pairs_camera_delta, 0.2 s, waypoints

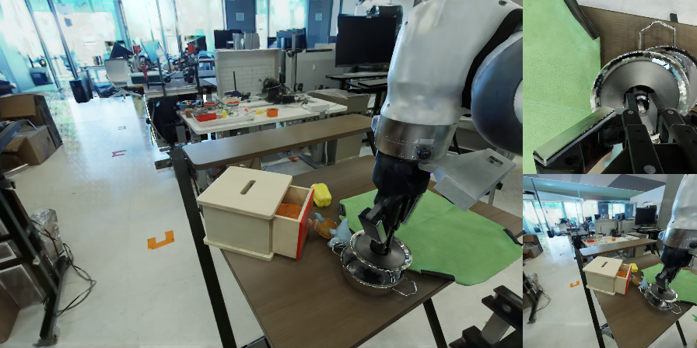R 203 116 431, 1 88 47, -80 29 -52, 17. Camera 369, -3 -89 -46

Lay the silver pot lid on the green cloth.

position x=+42 y=-35 z=+7 rotation rx=-0.9 ry=+0.0 rz=-0.8 grip=-17
